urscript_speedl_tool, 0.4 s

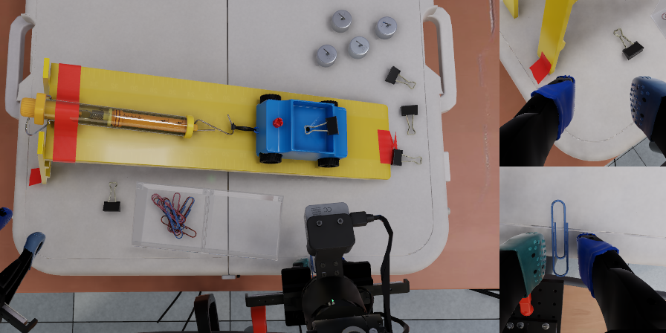R 63 626 -19, -4 94 34, 100 1 9, 19. L -252 544 20, 42 68 61, 82 0 -57, 37. Camera 638, -2 99 16, 100 2 0

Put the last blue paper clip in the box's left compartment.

speedl(in_tool([-0.018, 0.000, -0.013, 0.00, -0.01, 0.01]), a=5) # right
rq_move(172) # right
speedl(in_tool([0.000, 0.000, 0.000, 0.00, 0.00, 0.00]), a=5) # left
rq_move(161) # left
